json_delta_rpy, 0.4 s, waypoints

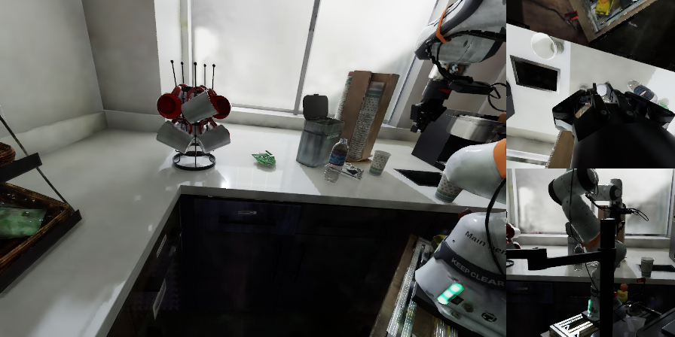R 324 235 274, 7 5 -100, -86 51 -4, 29. Camera -655 160 392, 68 60 -42, 70 -71 11

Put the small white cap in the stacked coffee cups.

{"arm": {"position": {"x": 35.8, "y": -58.2, "z": -41.5}, "rotation": {"roll": -3.0, "pitch": 4.0, "yaw": 0.1}, "grip": 0.21}}
